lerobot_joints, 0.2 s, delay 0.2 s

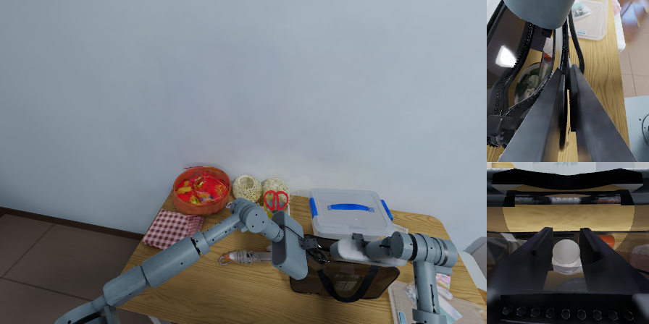R joints 140 -97 -80 -98 -11 93 -2, 623 -323 131, 41 -7 -91, -16 -99 0, 27. L joints -153 -110 145 -63 -47 63 42, 576 -208 179, -9 -70 -71, -100 10 3, 3. Base. Camera 258 1 823, 77 0 -64, 0 -100 -1
{"right_j1.pos": 139.9, "right_j2.pos": -97.5, "right_j3.pos": -80.4, "right_j4.pos": -97.6, "right_j5.pos": -10.6, "right_j6.pos": 92.9, "right_j7.pos": -2.5, "right_grip.pos": 31, "left_j1.pos": -152.7, "left_j2.pos": -109.8, "left_j3.pos": 145.2, "left_j4.pos": -63.0, "left_j5.pos": -47.4, "left_j6.pos": 63.2, "left_j7.pos": 42.0, "left_grip.pos": 4, "forward.pos": 0.0, "left.pos": 0.0, "turn_left.pos": 0.0}

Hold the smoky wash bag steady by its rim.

{"right_j1.pos": 140.8, "right_j2.pos": -96.0, "right_j3.pos": -81.0, "right_j4.pos": -96.3, "right_j5.pos": -9.4, "right_j6.pos": 94.0, "right_j7.pos": -1.5, "right_grip.pos": 26, "left_j1.pos": -152.9, "left_j2.pos": -109.7, "left_j3.pos": 145.1, "left_j4.pos": -62.9, "left_j5.pos": -47.2, "left_j6.pos": 63.0, "left_j7.pos": 41.8, "left_grip.pos": 0, "forward.pos": -0.2, "left.pos": -0.2, "turn_left.pos": 0.0}
